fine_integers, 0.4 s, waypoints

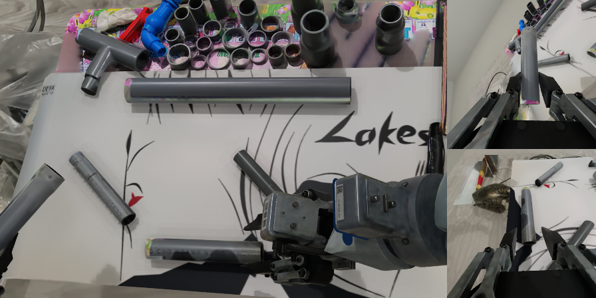R 437 -28 51, 26 72 -65, 94 -34 0, 41. L 506 209 155, 76 -34 -55, -65 -45 -62, 25. Camera 276 -103 705, 40 10 -91, -25 -94 -22
43707,-2841,5087,-20320,-14247,-9460,4137,50581,20865,15538,-21120,15273,-13821,2550

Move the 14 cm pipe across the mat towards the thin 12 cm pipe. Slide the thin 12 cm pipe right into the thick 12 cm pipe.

43497,-3266,7391,-20279,-14259,-9475,4244,50610,20878,15549,-21119,15263,-13824,0
